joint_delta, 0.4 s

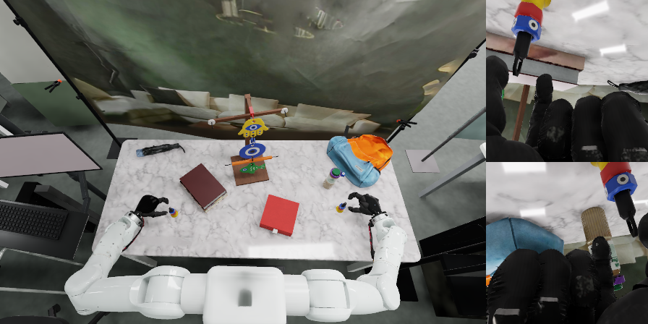R joints -90 -38 91 -48 -39 -47 -13, 419 -519 97, 14 69 -71, -98 20 0, 36, tips -30 -142 183, -22 -180 179, -14 -128 91, -2 -131 77, 6 -133 70. L joints 97 -15 -56 -73 29 -33 38, 386 402 98, 0 -70 -71, 100 0 0, 36, tips -38 141 197, -20 176 195, -29 126 96, -17 127 82, -2 122 75. Camera -26 -5 1291, 49 2 -87, 1 -100 -1

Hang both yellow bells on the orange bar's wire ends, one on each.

R601481436606393417424491t506495498i503506498r500500500 L480462506518536494497491t505505499i503496498l500500500
